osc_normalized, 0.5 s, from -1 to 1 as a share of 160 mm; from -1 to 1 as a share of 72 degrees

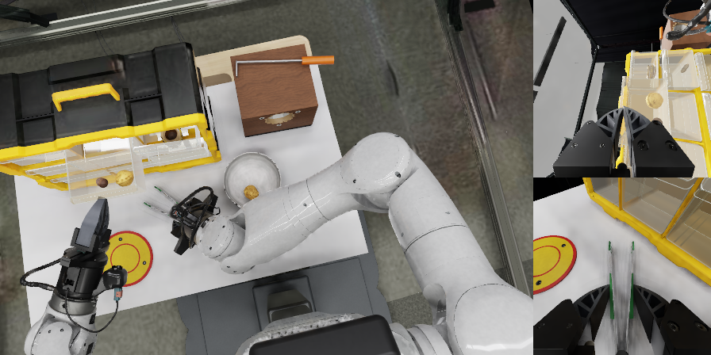R 303 198 16, 42 45 -79, 73 -69 0, 34. L 315 292 284, 85 -48 23, 20 -11 -97, 8. Camera 155 31 1025, 19 -4 -98, -21 -98 0

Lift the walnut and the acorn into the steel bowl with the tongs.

[-0.097, -0.086, 0.288, 0.000, 0.000, 0.001, 0.87, -0.029, 0.007, 0.002, -0.004, 0.005, -0.001, 0.35]
